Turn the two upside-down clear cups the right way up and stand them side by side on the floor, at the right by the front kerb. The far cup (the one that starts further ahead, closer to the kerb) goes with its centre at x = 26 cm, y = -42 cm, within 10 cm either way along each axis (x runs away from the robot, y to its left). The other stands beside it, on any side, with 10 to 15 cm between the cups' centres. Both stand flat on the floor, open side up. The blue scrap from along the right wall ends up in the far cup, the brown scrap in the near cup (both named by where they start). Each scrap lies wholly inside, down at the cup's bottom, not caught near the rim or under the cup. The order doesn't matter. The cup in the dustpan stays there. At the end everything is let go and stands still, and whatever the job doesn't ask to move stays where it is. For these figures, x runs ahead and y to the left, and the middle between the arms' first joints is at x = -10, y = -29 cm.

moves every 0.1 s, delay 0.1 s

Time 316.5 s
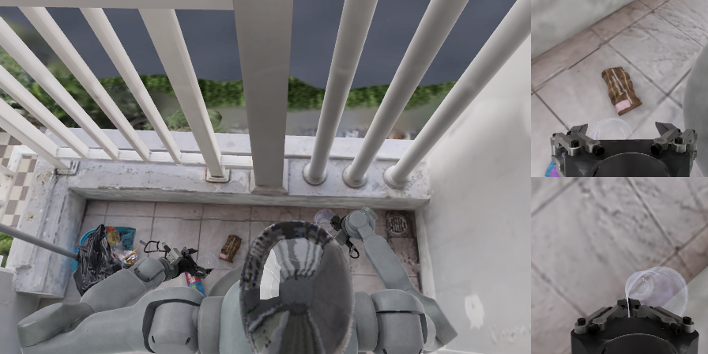C568 R562874344487597521426476563002e606776248 L437866310543586528568489428095e372729243

R499510499 L491509497502501505500
R499508499 L493507498501501504500
R499504499 L495506497501501503500
R498502499 L495504500502500503500
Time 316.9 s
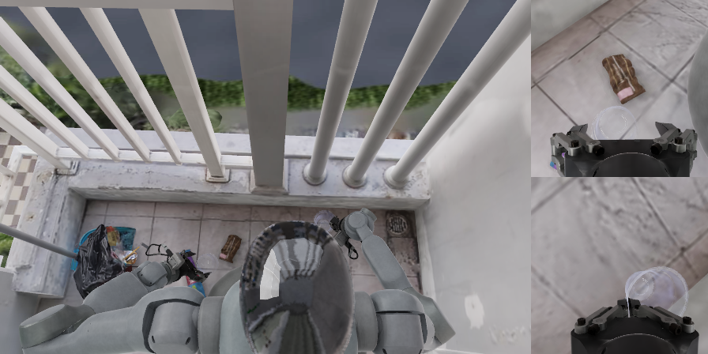C568 R562878344487597521426476563002e605776248 L434869308538588528567495426095e372730243

R499501500 L495504500
L496505498501501502500
L495505499501501503500
L496503500
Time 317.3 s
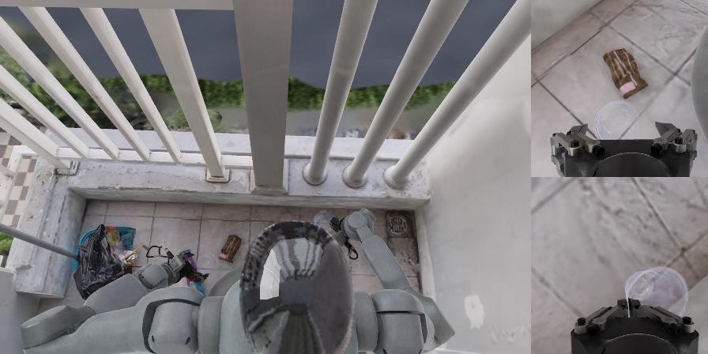C568 R562878344487597521426476563002e605776248 L433871307534589529566499425095e373731242

L499501502
L499500502
L499500502
L498500503
L498500503
L499499502
L499499502
